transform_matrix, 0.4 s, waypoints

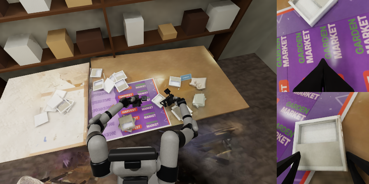R 569 -255 33, 39 56 -73, 66 -73 -21, 89. L 533 -41 63, 18 -53 -83, -98 -3 -20, 0. Camera -104 -33 1212, 55 1 -83, -2 -100 -3
right matrix: 0.645 0.656 0.393 0.569 0.394 -0.726 0.564 -0.255 0.655 -0.209 -0.726 0.033; gripper: 0.089
left matrix: -0.081 -0.980 0.182 0.533 -0.847 -0.029 -0.531 -0.041 0.526 -0.198 -0.827 0.063; gripper: 0.000

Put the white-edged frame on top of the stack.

right matrix: 0.737 0.438 0.514 0.536 0.208 -0.872 0.444 -0.225 0.643 -0.220 -0.734 0.025; gripper: 0.090
